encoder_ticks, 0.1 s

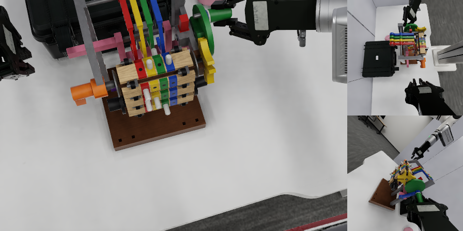R joints 24 96 -108 -51 -51 -53 22, 447 -100 230, 44 82 -36, 64 -1 77, 20. L joints -67 -89 91 55 -59 -106 65, 420 182 284, 2 -17 -99, -100 -1 -2, 18. Camera 110 69 822, 32 -9 -94, -27 -96 0
2322,3139,820,1470,1463,1440,2296,20,1284,1038,3088,2679,1382,843,2792,18

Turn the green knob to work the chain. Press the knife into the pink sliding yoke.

2322,3144,821,1477,1462,1439,2288,7,1284,1038,3088,2679,1382,843,2792,17
